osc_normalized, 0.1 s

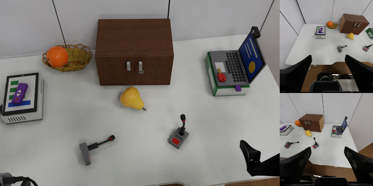R 112 -286 262, 86 10 -49, 10 -99 -3, 100. L 90 298 260, 80 -4 -60, -1 -100 5, 100. Camera -125 36 869, 56 -8 -83, -14 -99 0

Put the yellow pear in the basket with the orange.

[0.000, 0.000, 0.000, 0.000, 0.000, 0.000, -1.00, 0.023, -0.006, 0.040, 0.040, -0.016, -0.050, -1.00]
